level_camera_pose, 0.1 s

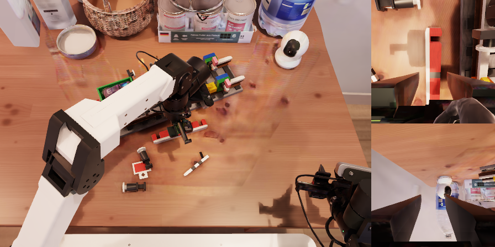R 335 635 203, 15 58 80, -98 0 19, 32. L -10 727 353, -1 100 2, -34 -2 94, 39. Camera 784, 3 90 44, 100 -3 0
R584659301515558580402500519032 L497682338499600502466498594039

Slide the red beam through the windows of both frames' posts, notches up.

R584659301515558580402500519031 L498684338499600502467498594040
